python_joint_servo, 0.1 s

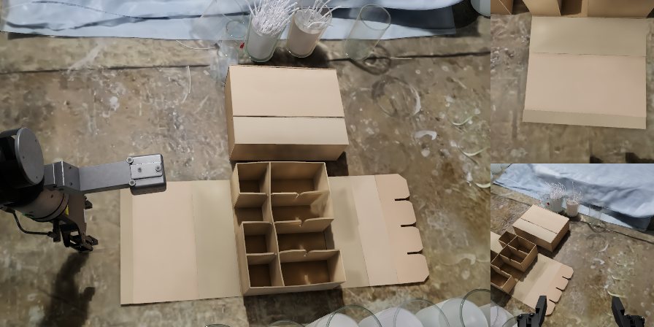R joints -63 46 104 -122 48 60 70, 264 -422 433, 75 32 -58, 39 -92 0, 70. L joints -39 57 48 -94 7 28 -77, 423 262 96, 8 -24 -97, -100 -6 -6, 50. Camera 163 192 859, 40 -21 -89, -14 -97 17
right.servo_j([-1.097, 0.798, 1.822, -2.138, 0.842, 1.045, 1.222])
right.gripper.move(0.070)
left.servo_j([-0.685, 1.001, 0.830, -1.642, 0.125, 0.485, -1.348])
left.gripper.move(0.050)

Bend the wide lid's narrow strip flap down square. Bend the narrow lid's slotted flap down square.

left.servo_j([-0.744, 0.984, 0.916, -1.621, 0.123, 0.476, -1.342])
left.gripper.move(0.049)
